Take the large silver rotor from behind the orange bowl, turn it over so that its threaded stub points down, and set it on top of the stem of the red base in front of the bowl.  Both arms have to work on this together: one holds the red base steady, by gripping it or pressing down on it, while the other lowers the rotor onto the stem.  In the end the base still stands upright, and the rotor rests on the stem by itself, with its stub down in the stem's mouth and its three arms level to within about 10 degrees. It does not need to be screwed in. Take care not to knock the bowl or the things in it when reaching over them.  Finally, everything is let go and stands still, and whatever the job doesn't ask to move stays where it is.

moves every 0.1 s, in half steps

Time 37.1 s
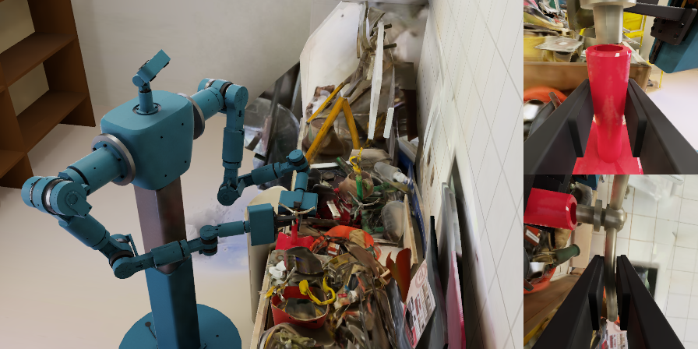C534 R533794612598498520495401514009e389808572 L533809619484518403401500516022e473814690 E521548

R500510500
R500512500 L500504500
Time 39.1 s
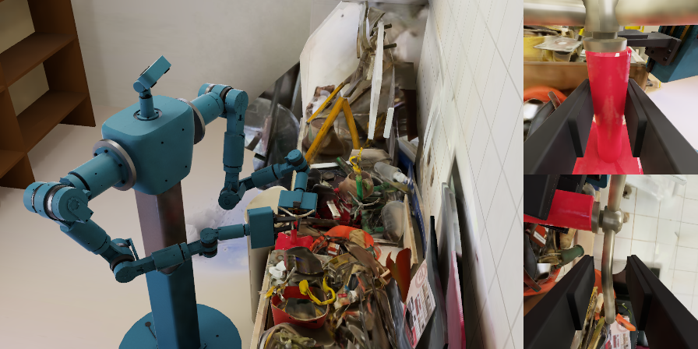C534 R533797612598498520495401514025e389813572 L533809619484518403401500516022e474818690 E521548

hold
hold
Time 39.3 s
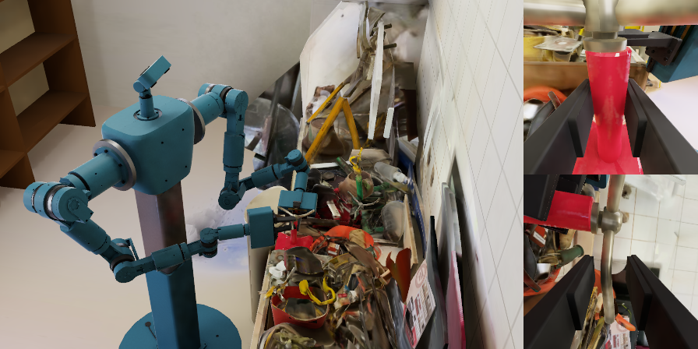C534 R533797612598498520495401514025e389813572 L533809619484518403401500516022e474818690 E521548

hold
R491500498
R483502496
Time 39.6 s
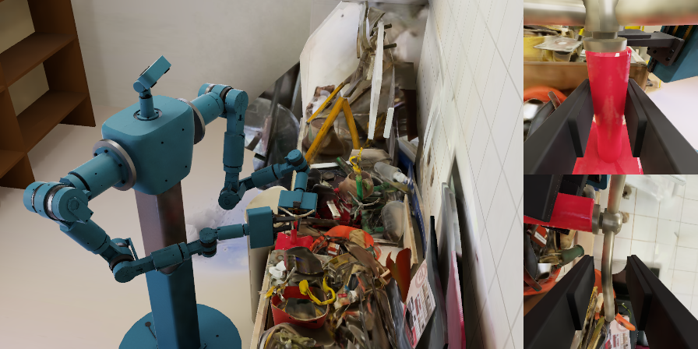C534 R532797612598498520495401514025e388813572 L533809619484518403401500516022e474818690 E521548

R463502492
R446504490
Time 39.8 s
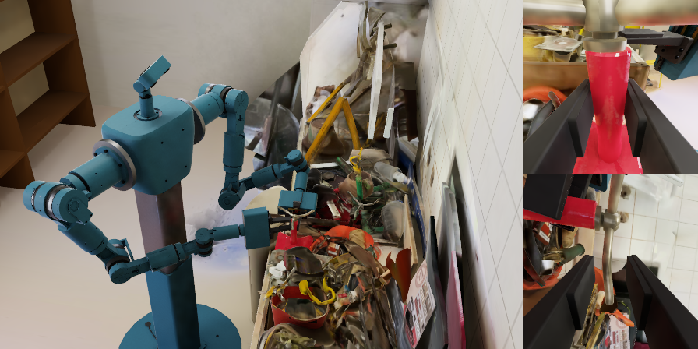C534 R528797611598498520495401514025e383815571 L533809619484518403401500516022e474818690 E521548

R442502489
R442506489
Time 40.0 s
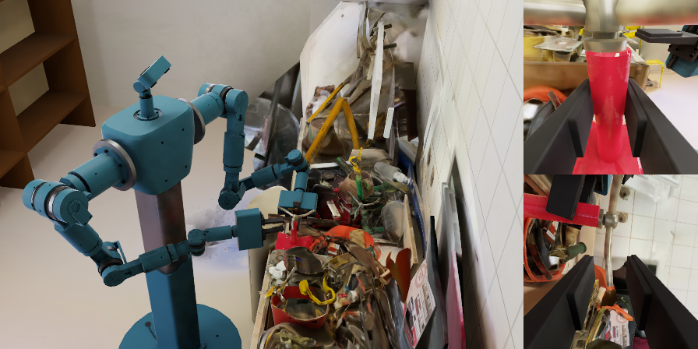C534 R521797610598498520495401514025e378816570 L533809619484518403401500516022e474818690 E521548

R457502491
R474504496
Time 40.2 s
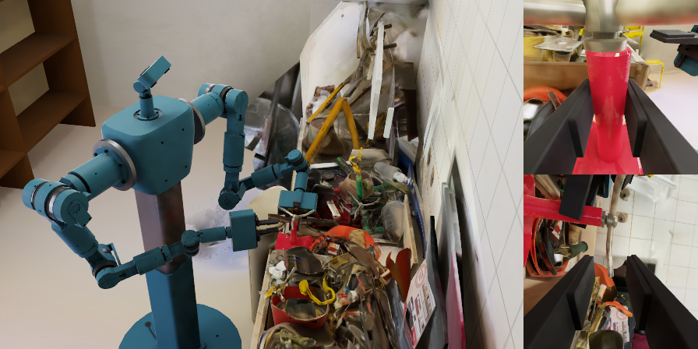C534 R517797609598498520495401514025e374817569 L533809619484518403401500516022e474818690 E521548

R489504498
R498502498
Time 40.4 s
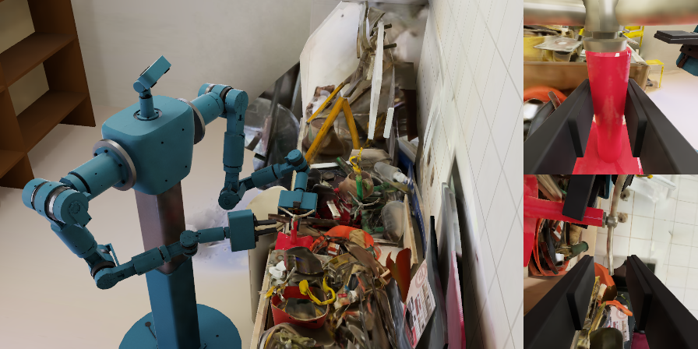C534 R516798609598498520495401514025e373817569 L533809619484518403401500516022e474818690 E521548

hold
hold
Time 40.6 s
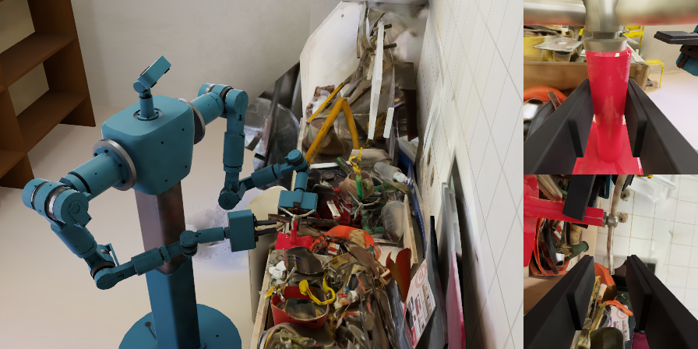C534 R516798609598498520495401514025e373817569 L533809619484518403401500516022e474818690 E521548

hold
L500502500500500500530
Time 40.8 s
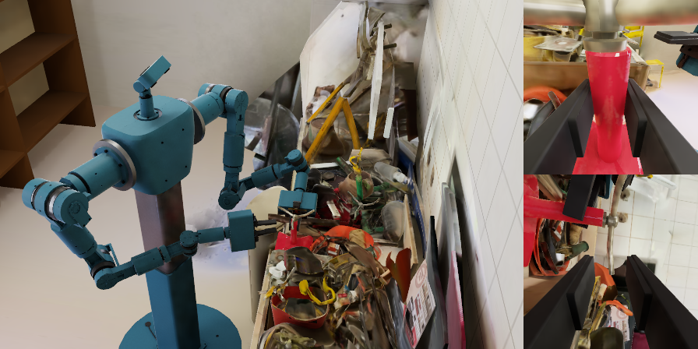C534 R516798609598498520495401514025e373817569 L533809619484518403401500516026e474818690 E521548

L500500500500500500530
L500500500500500500519
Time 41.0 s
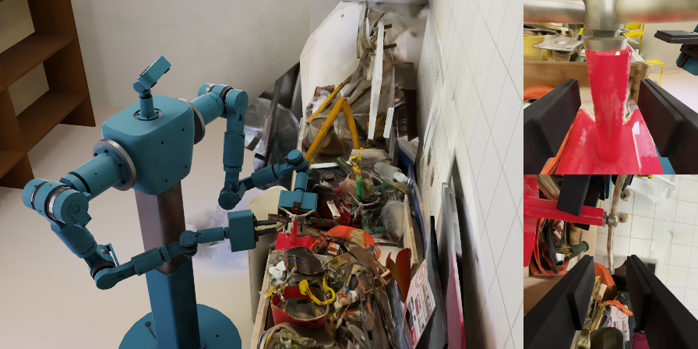C534 R516798609598498520495401514025e373817569 L533810619484518403401500516049e474818690 E521548

hold
hold
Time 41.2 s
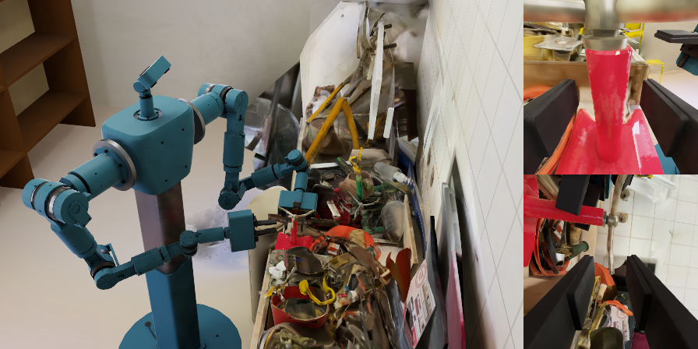C534 R516798609598498520495401514025e373817569 L533810619484518403401500516051e474818690 E521548

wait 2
L501498512
L504496526
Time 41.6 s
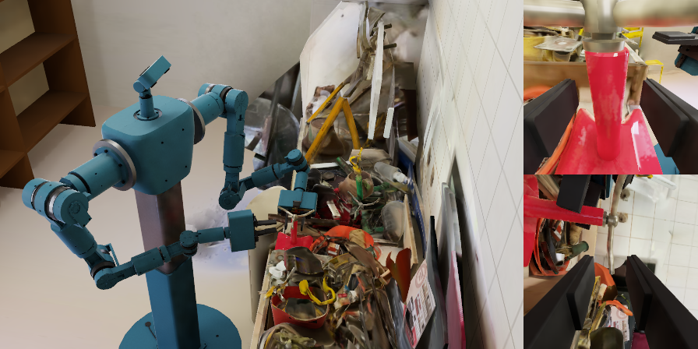C534 R516798609598498520495401514025e373817569 L533809621484518403401500516051e475819691 E521548

L509494549
L512490569e518510570
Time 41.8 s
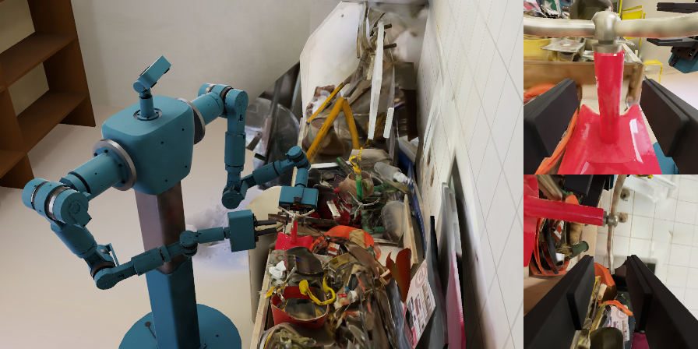C534 R516798609598498520495401514025e373817569 L534807626484517403401500516051e476819695 E521548

L513494557e514508562
L506496537
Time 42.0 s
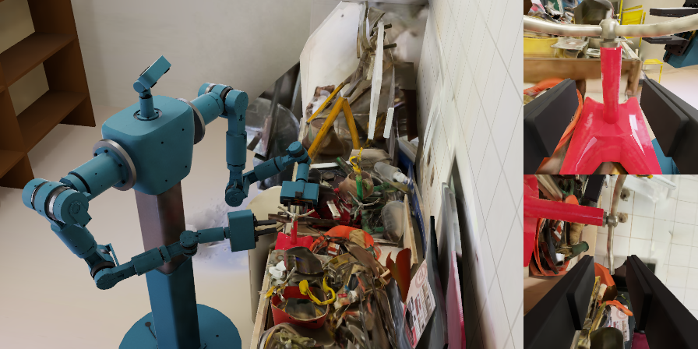C534 R516798609598498520495401514025e373817569 L535807632484518403401500516051e478820701 E521548

L504498518
hold
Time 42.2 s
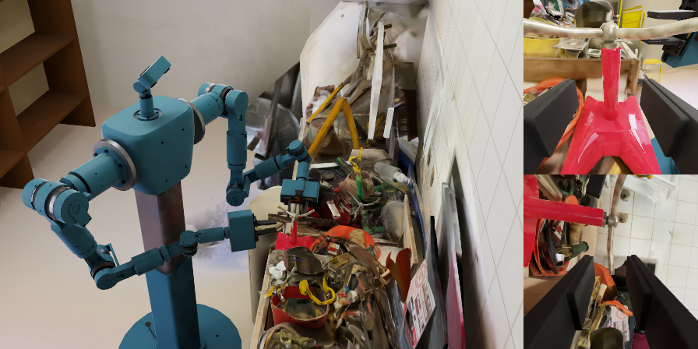C534 R516798609598498520495401514025e373817568 L536807634484518403401501516051e479820702 E521548

hold
hold
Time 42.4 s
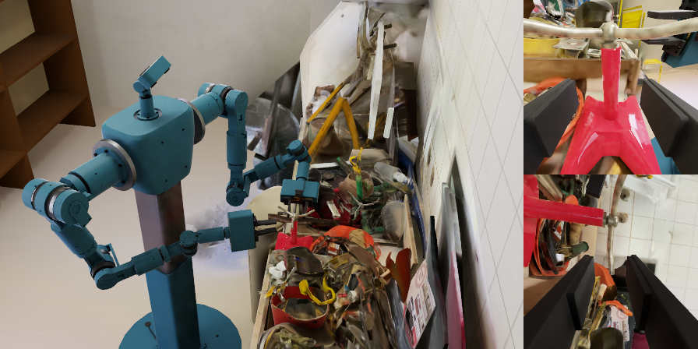C534 R516798609598498520495401514025e373817568 L536807634484518403401501516051e479820702 E521548

hold
hold
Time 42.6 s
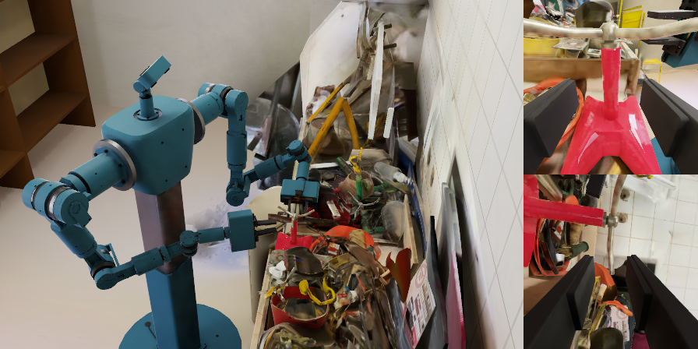C534 R516798609598498520495401514025e373817568 L536807634484518403401501516051e479820702 E521548

hold
hold
